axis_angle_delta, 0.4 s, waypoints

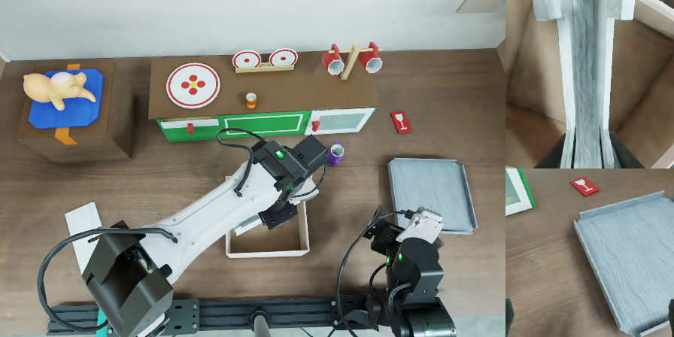R 188 -306 119, 79 -35 -50, -42 -91 -3, 94. L 217 -13 135, -2 1 -100, -90 -44 2, 22. Camera 68 28 791, 35 -1 -94, -3 -100 0

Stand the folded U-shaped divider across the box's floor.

right position: 0.0 0.0 0.0
left position: -0.1 0.3 -4.8; rotation: 0.04 0.00 -1.00 19.3; gripper: 1.2
